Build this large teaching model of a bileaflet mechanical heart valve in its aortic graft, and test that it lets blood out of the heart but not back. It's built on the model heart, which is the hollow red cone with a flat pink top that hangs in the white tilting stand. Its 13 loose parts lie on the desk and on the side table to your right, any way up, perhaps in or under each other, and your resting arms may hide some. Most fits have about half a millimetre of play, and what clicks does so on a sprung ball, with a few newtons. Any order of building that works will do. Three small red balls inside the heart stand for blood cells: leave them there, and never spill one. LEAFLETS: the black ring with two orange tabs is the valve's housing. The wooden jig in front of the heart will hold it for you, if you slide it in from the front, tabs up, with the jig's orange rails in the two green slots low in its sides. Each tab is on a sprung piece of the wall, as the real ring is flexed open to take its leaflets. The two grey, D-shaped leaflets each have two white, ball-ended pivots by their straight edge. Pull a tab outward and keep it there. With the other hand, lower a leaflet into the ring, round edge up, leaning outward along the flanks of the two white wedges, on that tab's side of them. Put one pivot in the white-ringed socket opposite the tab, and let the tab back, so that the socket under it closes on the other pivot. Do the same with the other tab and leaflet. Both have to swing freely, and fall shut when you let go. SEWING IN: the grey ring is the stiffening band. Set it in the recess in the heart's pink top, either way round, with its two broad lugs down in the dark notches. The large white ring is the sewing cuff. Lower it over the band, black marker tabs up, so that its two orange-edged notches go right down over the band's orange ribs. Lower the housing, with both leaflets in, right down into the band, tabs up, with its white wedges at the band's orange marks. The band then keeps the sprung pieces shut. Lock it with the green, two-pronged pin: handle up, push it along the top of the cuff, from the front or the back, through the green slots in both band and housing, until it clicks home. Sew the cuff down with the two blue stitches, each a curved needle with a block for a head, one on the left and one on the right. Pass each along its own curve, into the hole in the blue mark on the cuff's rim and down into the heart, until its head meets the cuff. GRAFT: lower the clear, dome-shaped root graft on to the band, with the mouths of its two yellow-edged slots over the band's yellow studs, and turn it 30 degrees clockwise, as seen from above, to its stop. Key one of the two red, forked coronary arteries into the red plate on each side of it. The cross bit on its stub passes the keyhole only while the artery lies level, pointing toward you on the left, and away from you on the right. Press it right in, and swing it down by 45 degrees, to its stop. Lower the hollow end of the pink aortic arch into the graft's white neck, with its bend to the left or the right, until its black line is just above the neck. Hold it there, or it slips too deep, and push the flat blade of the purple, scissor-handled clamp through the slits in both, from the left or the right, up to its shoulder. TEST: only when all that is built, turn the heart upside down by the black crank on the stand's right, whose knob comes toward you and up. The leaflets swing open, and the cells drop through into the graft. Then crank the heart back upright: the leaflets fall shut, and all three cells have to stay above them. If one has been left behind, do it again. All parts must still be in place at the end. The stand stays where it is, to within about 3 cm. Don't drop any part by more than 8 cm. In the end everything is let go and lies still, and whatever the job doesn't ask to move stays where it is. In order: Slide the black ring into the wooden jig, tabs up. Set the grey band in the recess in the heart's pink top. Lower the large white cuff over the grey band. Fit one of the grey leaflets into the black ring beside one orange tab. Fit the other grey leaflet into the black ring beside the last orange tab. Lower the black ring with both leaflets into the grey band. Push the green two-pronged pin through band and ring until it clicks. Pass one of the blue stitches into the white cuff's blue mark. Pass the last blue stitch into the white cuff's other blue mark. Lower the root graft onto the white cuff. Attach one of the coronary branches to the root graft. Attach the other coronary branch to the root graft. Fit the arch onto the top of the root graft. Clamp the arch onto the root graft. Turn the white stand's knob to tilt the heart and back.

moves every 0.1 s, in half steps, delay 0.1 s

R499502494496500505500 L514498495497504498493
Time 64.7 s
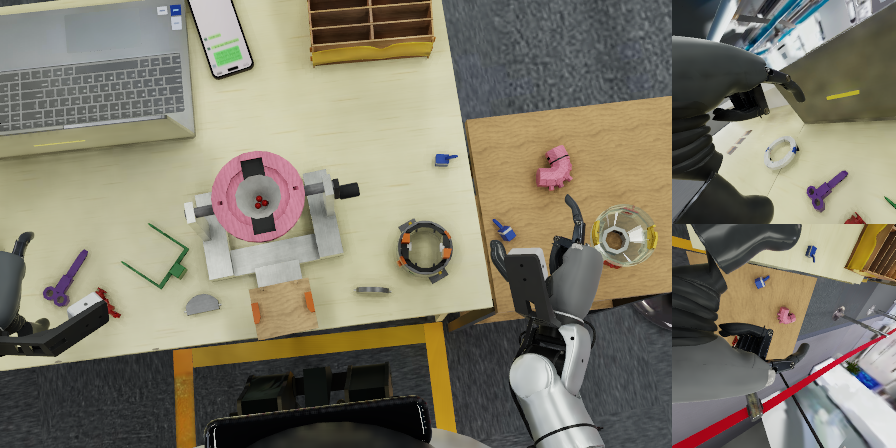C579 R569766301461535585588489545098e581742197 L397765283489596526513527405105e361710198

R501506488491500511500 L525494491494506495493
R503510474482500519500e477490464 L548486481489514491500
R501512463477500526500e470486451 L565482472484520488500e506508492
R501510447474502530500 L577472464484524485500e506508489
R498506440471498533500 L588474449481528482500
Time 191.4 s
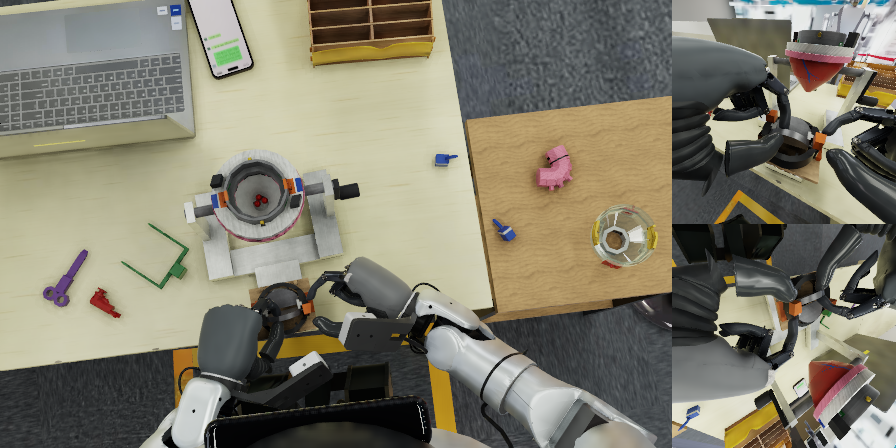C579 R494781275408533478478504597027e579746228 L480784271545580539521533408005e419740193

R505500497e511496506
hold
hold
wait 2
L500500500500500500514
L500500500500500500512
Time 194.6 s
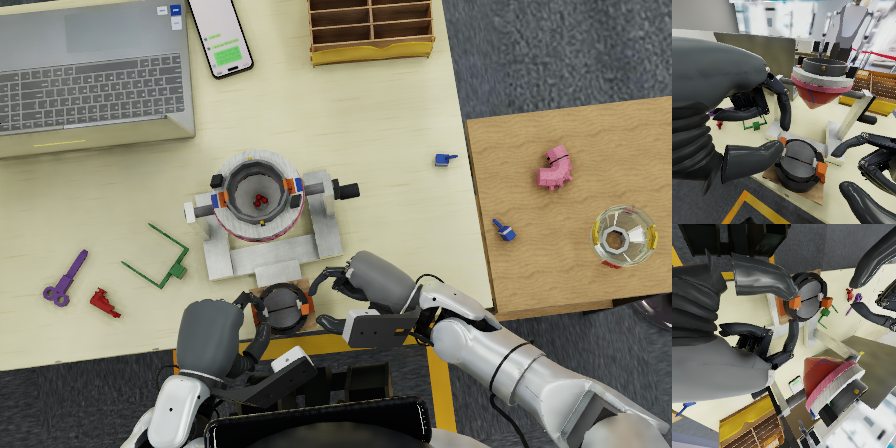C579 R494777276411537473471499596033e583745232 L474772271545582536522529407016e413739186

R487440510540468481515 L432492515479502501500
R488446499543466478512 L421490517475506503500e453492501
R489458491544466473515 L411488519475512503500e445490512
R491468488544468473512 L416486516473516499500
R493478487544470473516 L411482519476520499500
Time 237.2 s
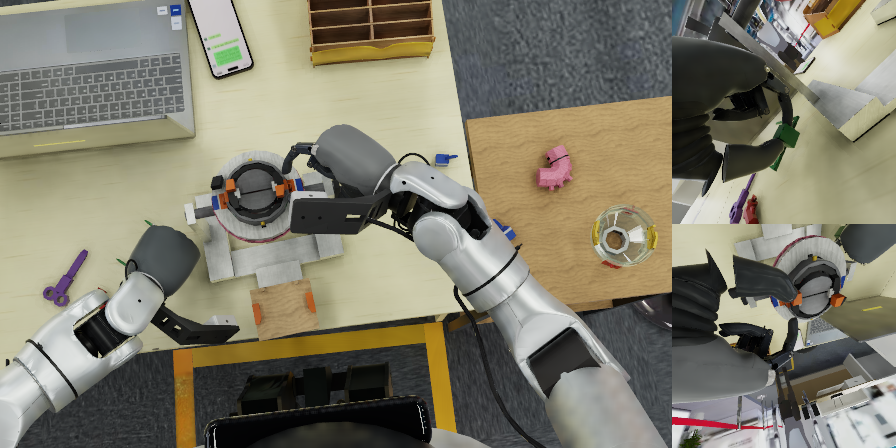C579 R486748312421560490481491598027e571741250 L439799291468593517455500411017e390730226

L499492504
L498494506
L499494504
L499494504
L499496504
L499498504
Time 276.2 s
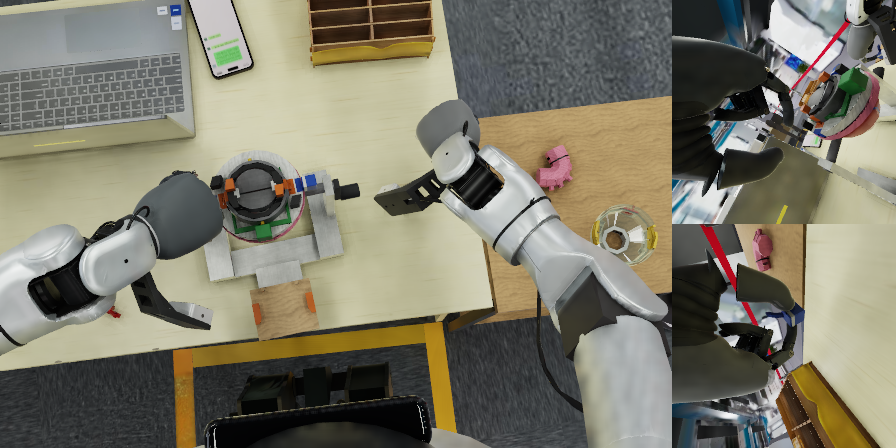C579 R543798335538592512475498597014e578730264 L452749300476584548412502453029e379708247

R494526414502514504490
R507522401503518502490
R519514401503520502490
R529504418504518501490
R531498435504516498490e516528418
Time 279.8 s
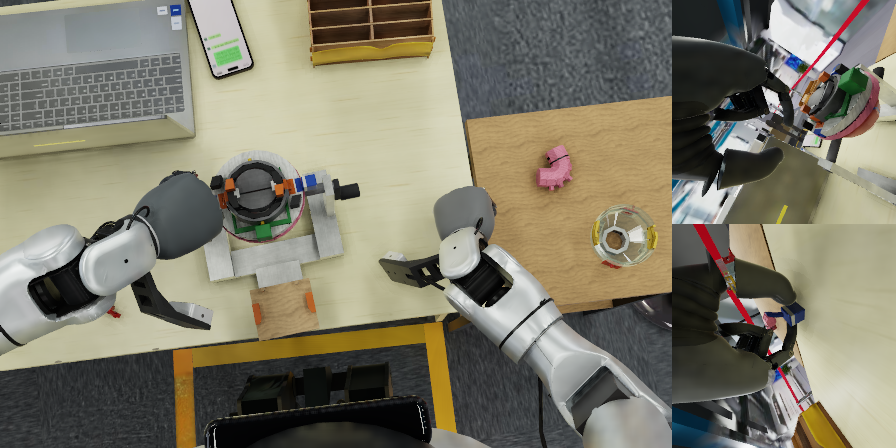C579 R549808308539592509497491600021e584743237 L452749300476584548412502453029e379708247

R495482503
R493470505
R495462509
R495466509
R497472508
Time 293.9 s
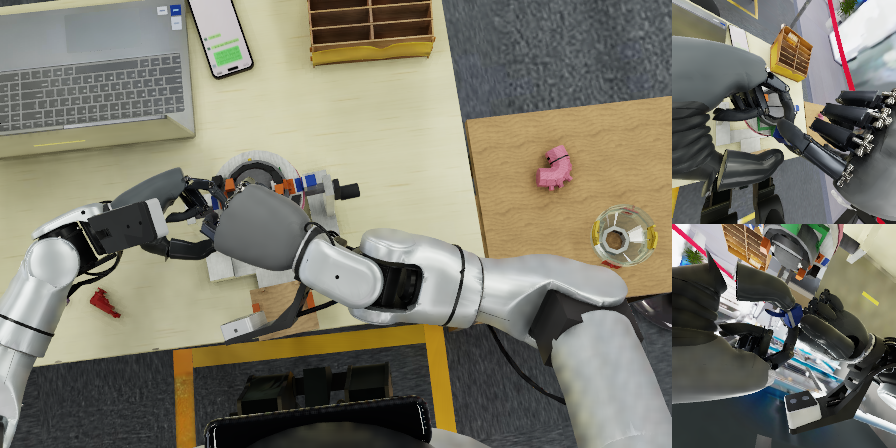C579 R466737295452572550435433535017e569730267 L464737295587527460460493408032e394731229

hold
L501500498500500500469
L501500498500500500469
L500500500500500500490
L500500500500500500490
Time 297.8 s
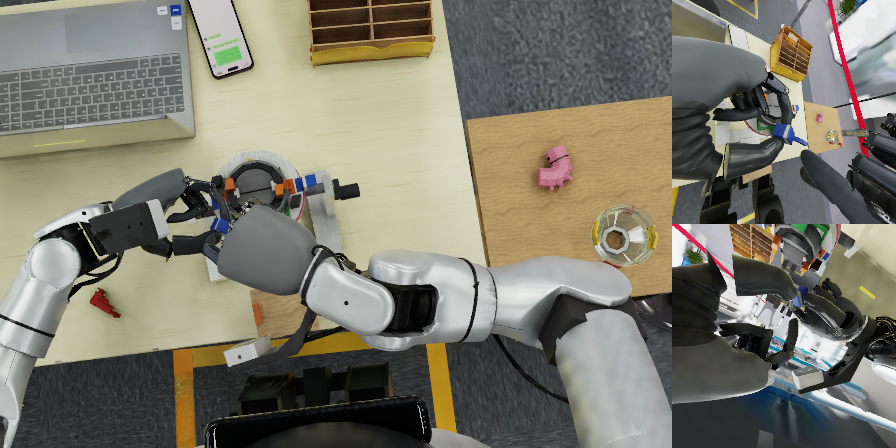C579 R468730287452572550435432535029e571730267 L465737295587527460460493408013e394731229

hold
R497508498495502506500 L493506502500492500490
R497516495492504514500 L488512506501486498490
R497546490481512524500 L475536513502474497490
R499566489475518531500 L464552520502462497490
R511596483470522535500 L460574519501458498490
R521610483468526538500 L458582518501458498490
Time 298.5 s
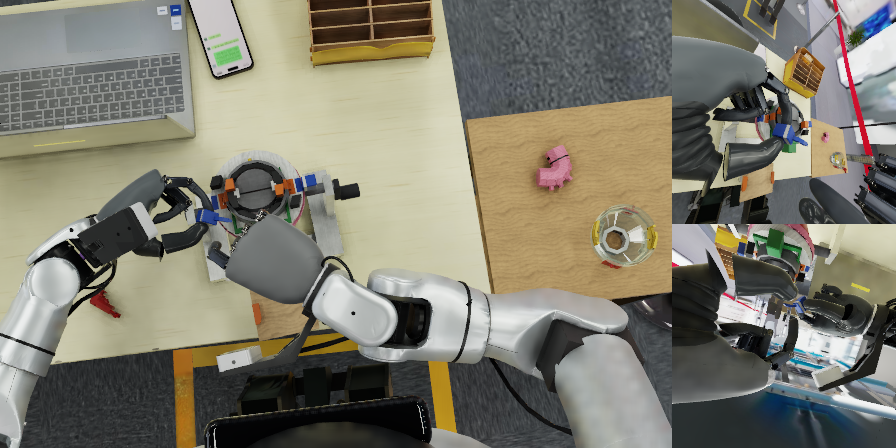C579 R467738285440566546455425549029e572737256 L458744299595527482482497402013e395734223

R530608481471526531500 L462578516499462502490
R533594480474524523500e500534403 L469568514498468503490
R531574486480520520500e496524418 L476550511498476503490
R529562489480518515500 L480540512498480503490
R522540494487514510500 L486526512500484503490
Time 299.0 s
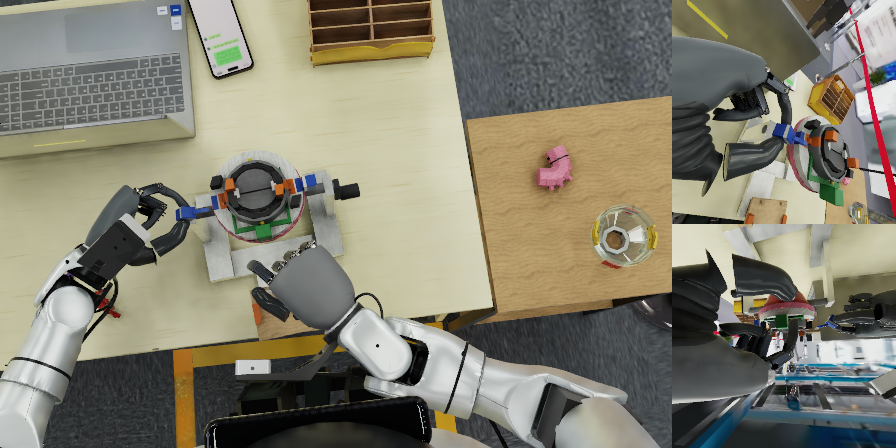C579 R475760282433559546489431572029e573746235 L448761304595530512514498401013e400737217

R515526497492510507500 L491518508499490502490
R507514498496504502500 L496508505
R501508498e494504482 L499504502
Re495504483
hold
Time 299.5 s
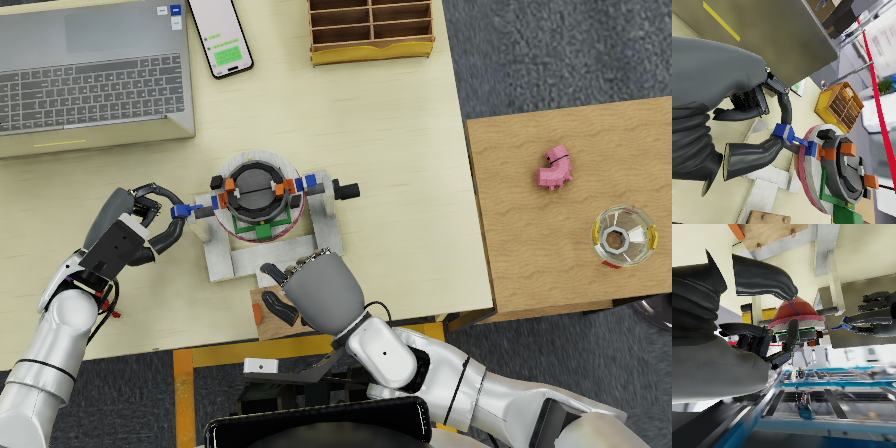C579 R477764281433558546493433574029e573747231 L447764305594530516518497402013e402738217

hold
hold
Le529510492
Le557516486
L515502494e572516486
L511502496
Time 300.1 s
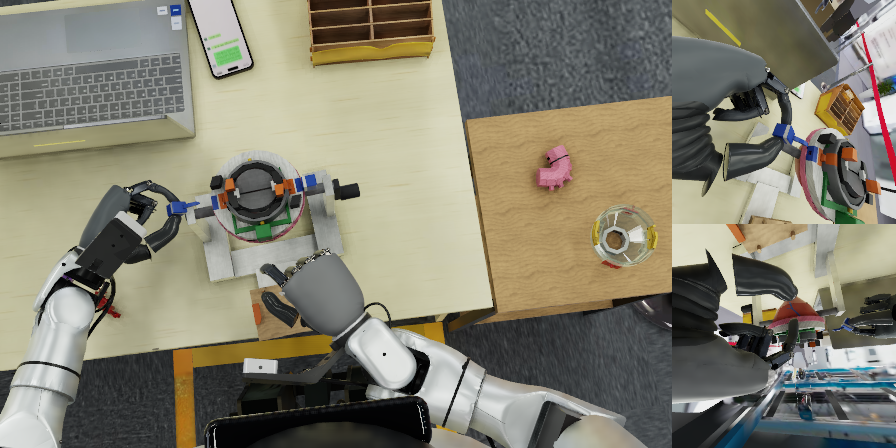C579 R477764281433559546494434575029e572747230 L445763306593532517519498402013e407739216

L513504493
L506506492
L499506494
L502502497
hold
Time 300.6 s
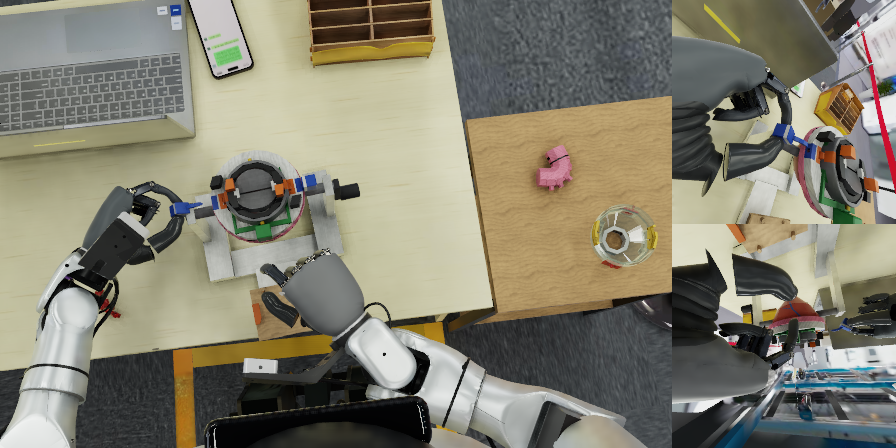C579 R477764281434559546494434575029e572747230 L446763306594530517518497402013e411740215

hold
hold
hold
hold
L504504501
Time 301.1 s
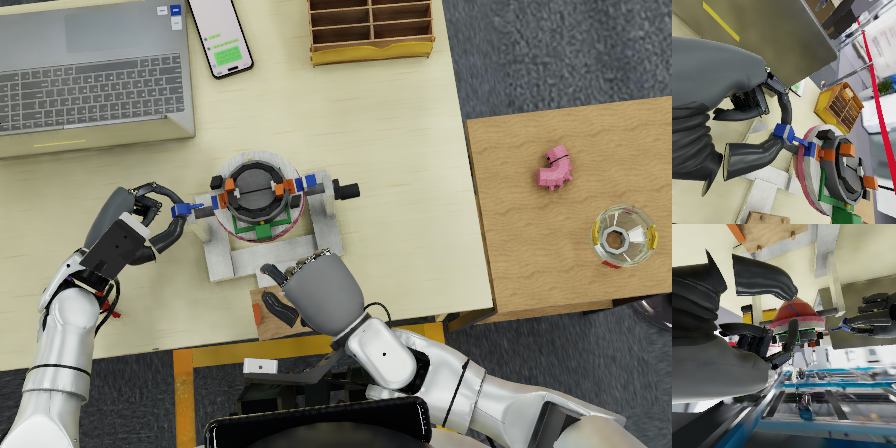C579 R477764281434559546494434575029e572747230 L447764306594530516518497402013e412740215

L510508503
L509508505
L509506505
L505504504
L503500502
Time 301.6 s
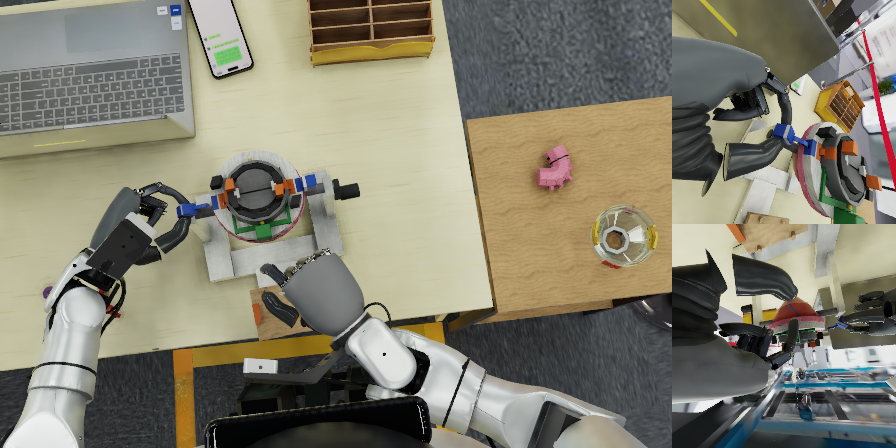C579 R477764281434559546494434575029e572747230 L449765306594530516518497402013e413740216

hold
hold
L502498501501500508490
L500496503500500516490
L499496502498500516490
L498498499498500516490
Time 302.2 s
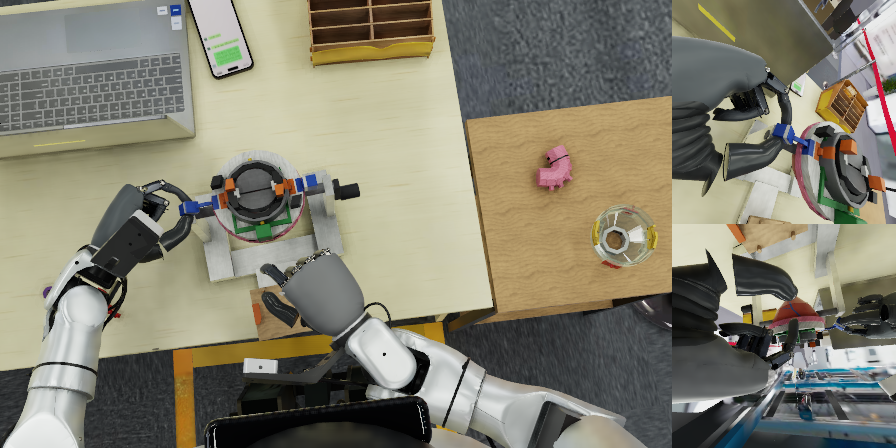C579 R477764281434559546494434575029e572747230 L449764307592536516518498402013e413740215

L501498498498500516490
L501500498496500515490
L502500497497502513490
L504500498497502513490
L500500500500500500490
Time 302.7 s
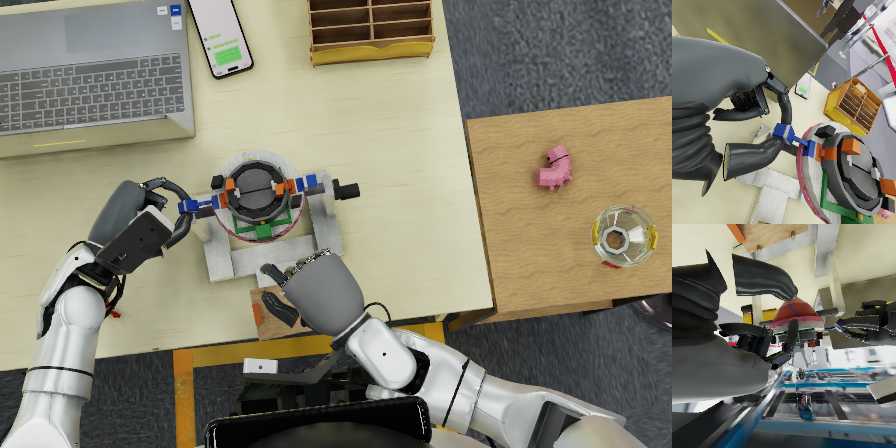C579 R477764281434559546494434575029e572747230 L449763307585549516519499402013e412740214

L500500500500500500490
hold
hold
hold
hold
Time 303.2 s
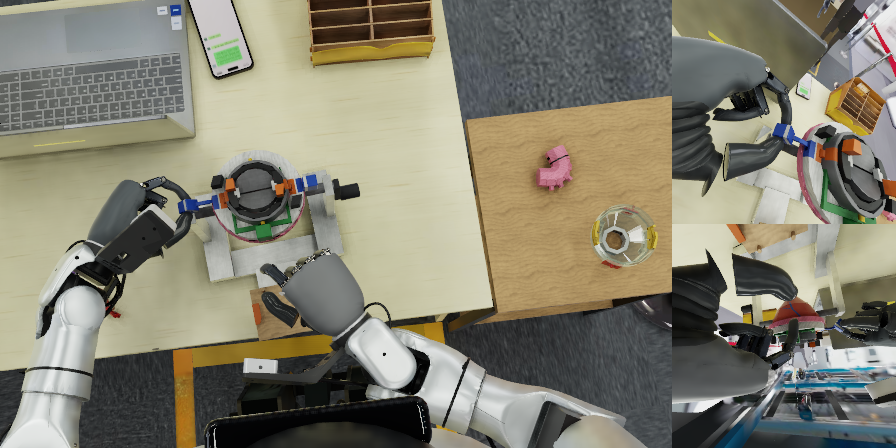C579 R477764281434559546494434575029e572747230 L449764307586549516519499402013e412740214

L501500498499502504490
L504500498497502508490
L504498498496502512490
L500500500500500500490
L500500500500500500490
hold
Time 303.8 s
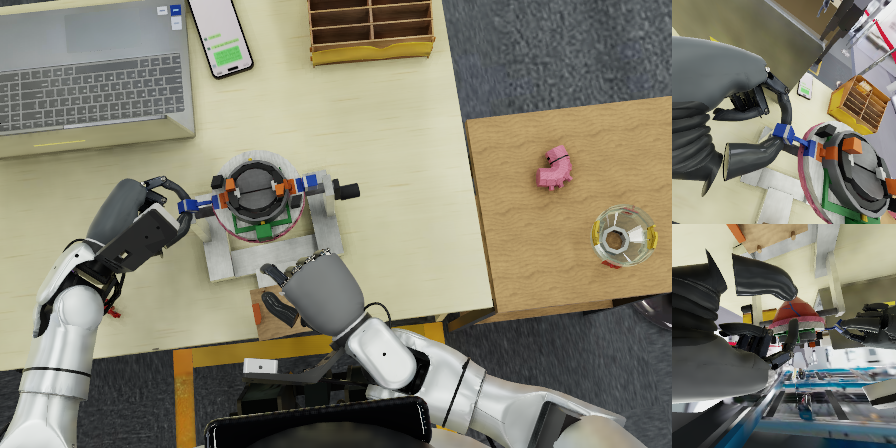C579 R477764281434559546494434575029e572747230 L449763307584553515518498402013e411740213

hold
hold
hold
L500500500502500494490
L500502497503500490490
L500506497504500485490
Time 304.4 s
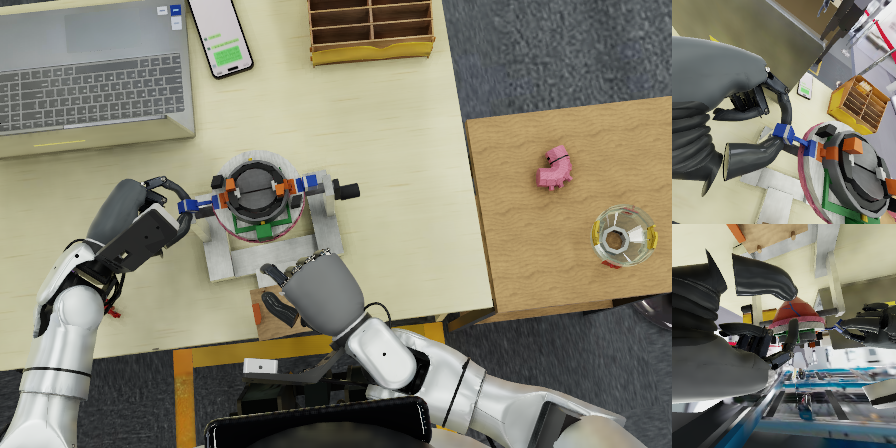C579 R477764281434559546494434575029e572747230 L449763307584552515518498402013e411740213

L498506499502500484490
L497506500501498486490
L497502500503498490490
L497502500502498494490
hold
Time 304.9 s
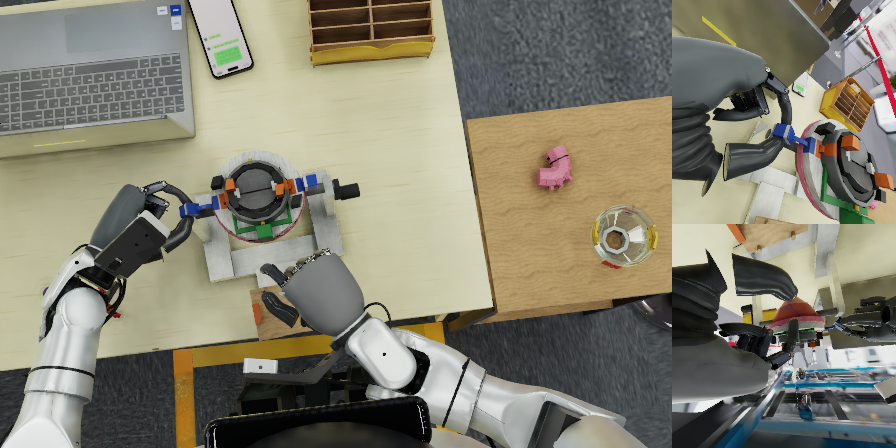C579 R477764281434559546494434575029e572747230 L449764306590541516517499402013e412740214

hold
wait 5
L502498501498500506490
L503498500497500513490
L504496498498500516490
L504500495495500516490
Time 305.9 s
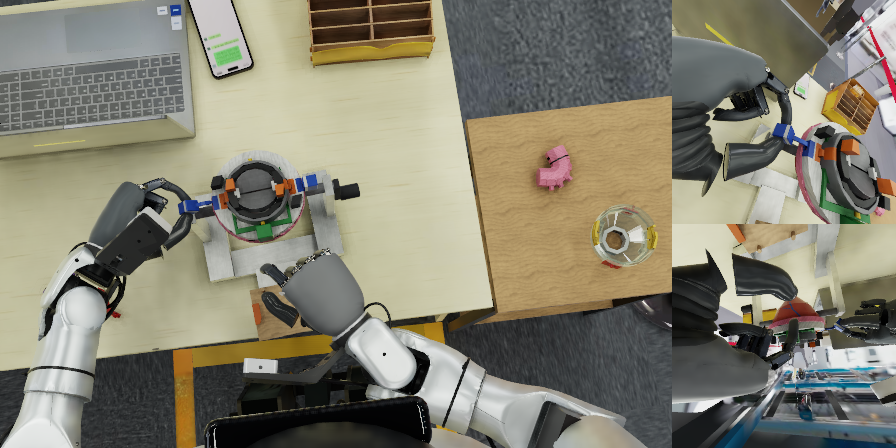C579 R477764281434559546494434575029e572747230 L449764307587546517519499402013e412740214

L505500497495502516490
L508500496496502518490
L500500500500500500490
L500500500500500500490
hold
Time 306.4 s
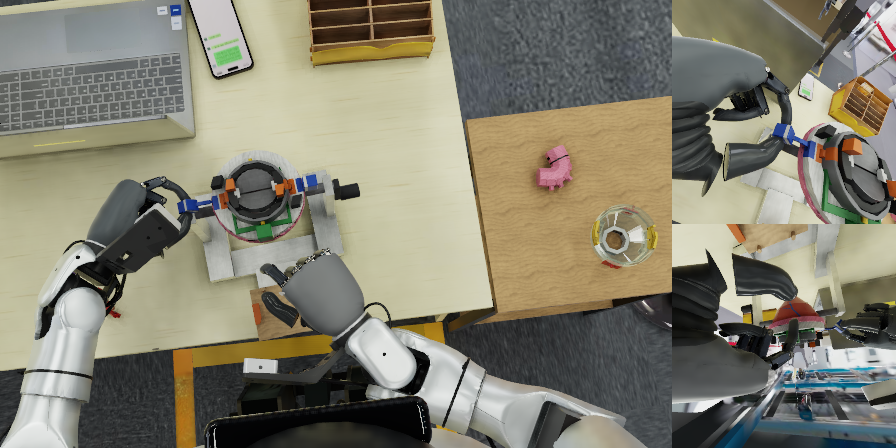C579 R477764281434559546494434575029e572747230 L449763307583554516520498402013e411740213

hold
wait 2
L498502499
L495504496500500497490
L494504498
L497506498502500491490
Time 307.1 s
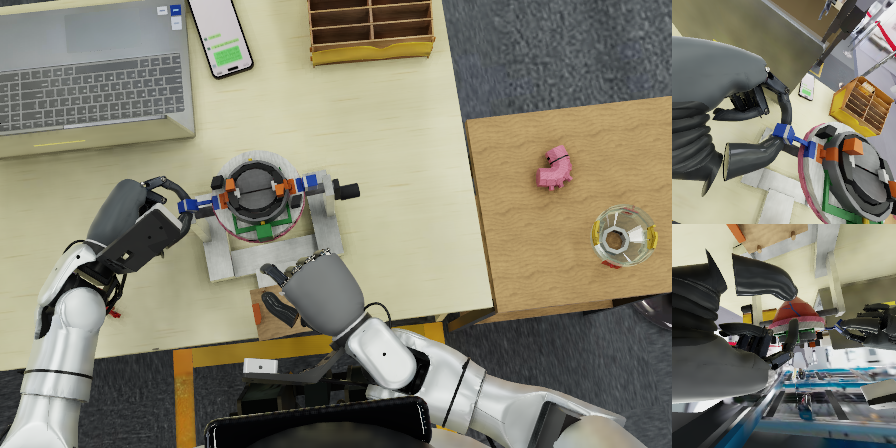C579 R477764281434559546494434575029e572747230 L449763307582554516520499402013e412740213

L498506496502500484490
L497506498502500481490
L500504497503500480490
L500504500504500482490
L500504500503500487490
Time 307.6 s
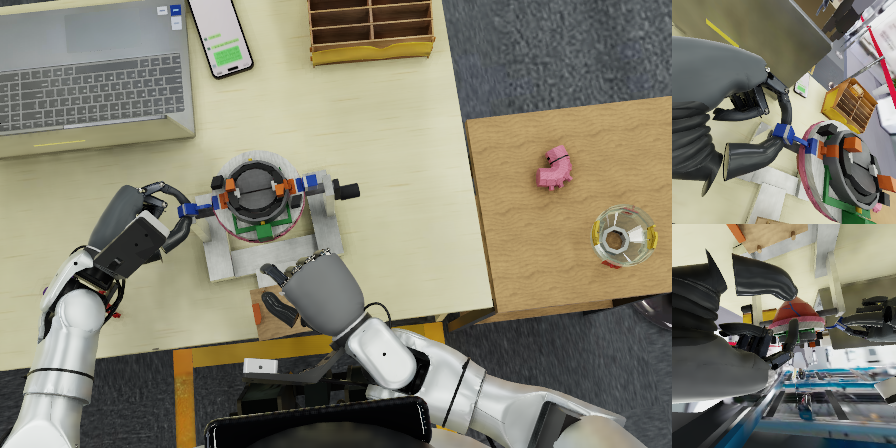C579 R477764281434559546494434575029e572747230 L449764306590542516518498402013e412740213

L499500502501500493490
hold
hold
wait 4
L502500501499500504490
L502498501499500512490
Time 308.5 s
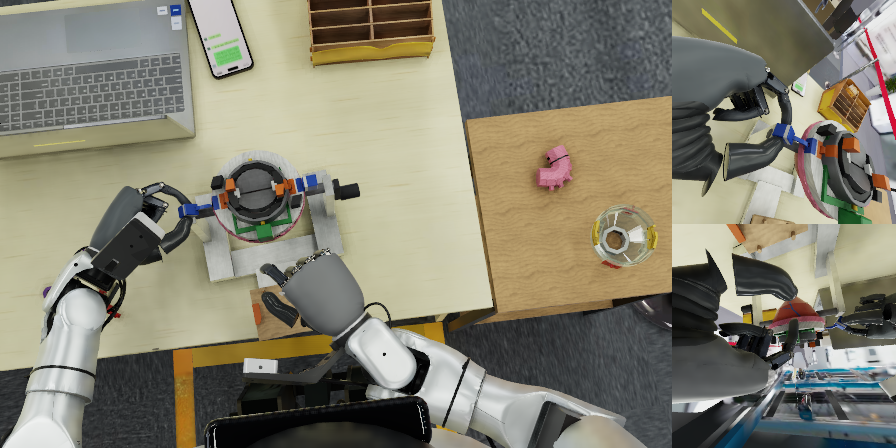C579 R477764281434559546494434575029e572747230 L449765306591538516518498402013e413740214

L502496501499500514490
L501498498496500515490
L502500497496500515490
L502500497498502516490
L504500498496502518490
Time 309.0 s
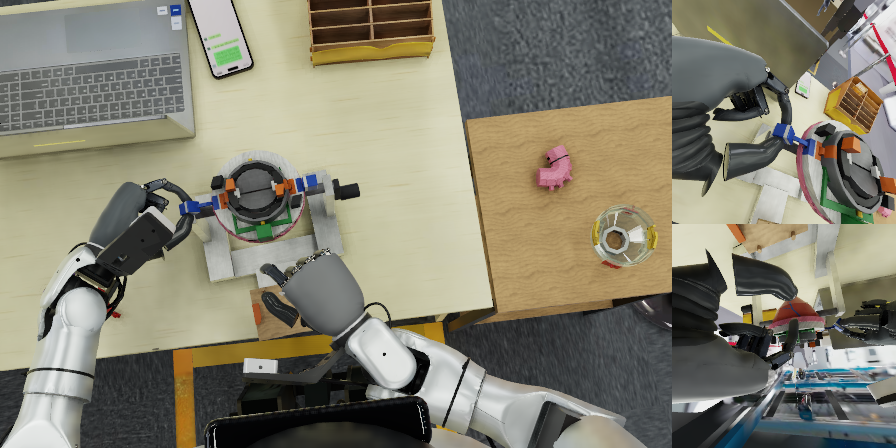C579 R477764281434559546494434575029e572747230 L450764306586548515519498402013e412740213

L503498500496500518490
L503496500497500520490
L504496498496500522490
L504496498495500519490
L504498498496502518490
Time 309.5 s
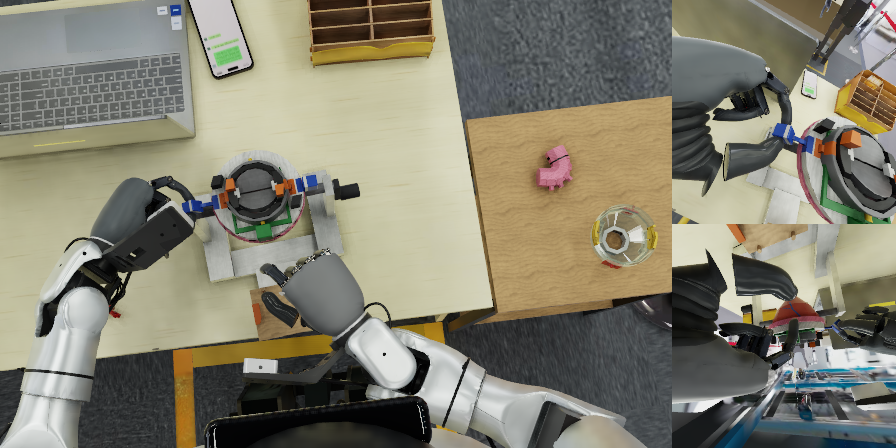C579 R477764281434559546494434575029e572747230 L451763306577563513519497402013e411740213

L503498500498502516490
L502498501498500516490
L503498500498500516490
L503498500497500513490
L500498500499500507490
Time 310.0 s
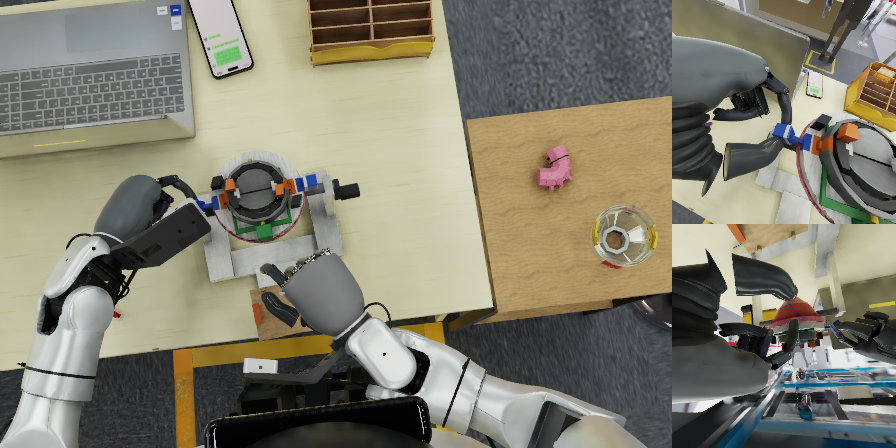C579 R477764281434559546494434575029e572747230 L452763306568573511519497402013e411740213

hold
hold
hold
L502500501498500509490
L504500501496500515490
L504500501498502516490
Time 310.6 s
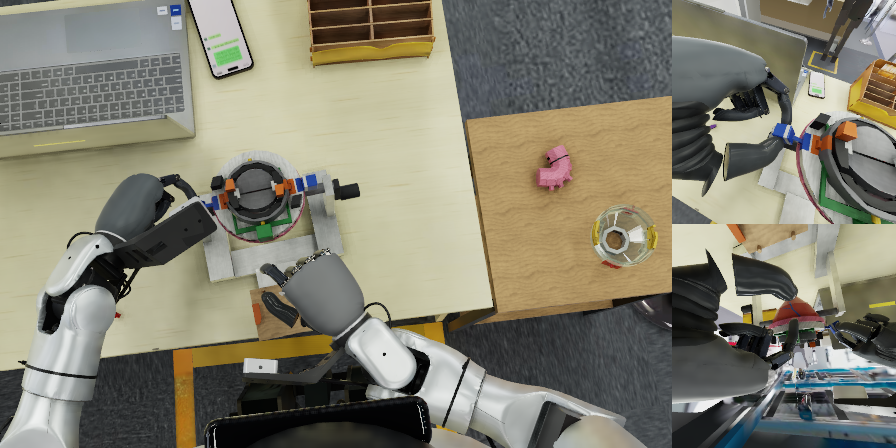C579 R477764281434559546494434575029e572747230 L452762307564576510519497402013e411740214

L504500501498502516490
L504500501496500518490
L504500501496500518490
L506500502496500518490
L506502502495500519490
